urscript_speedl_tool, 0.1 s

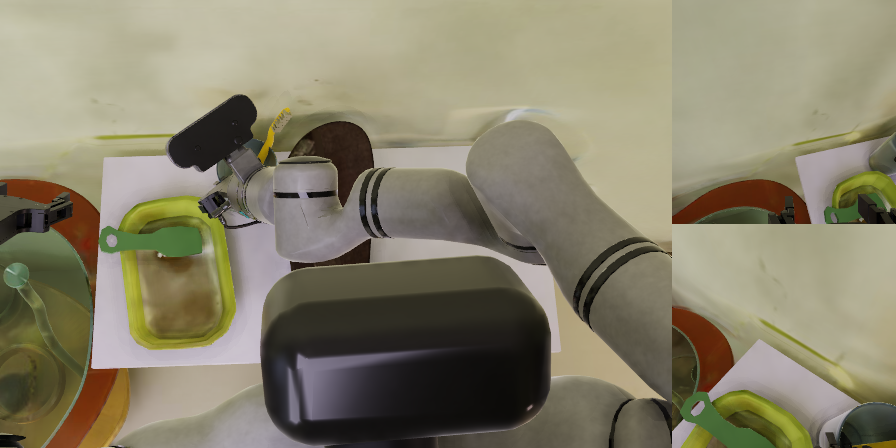R -136 1026 353, -34 87 35, 77 5 64, 5. L -324 893 293, 10 83 55, 99 -1 -17, 64. Camera 1127, 0 96 28, 100 0 0

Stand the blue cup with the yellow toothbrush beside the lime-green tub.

speedl(in_tool([-0.016, 0.021, 0.014, -0.04, -0.02, -0.02]), a=5) # right
rq_move(255) # right
speedl(in_tool([0.000, 0.000, 0.000, 0.00, 0.00, 0.00]), a=5) # left
rq_move(0) # left
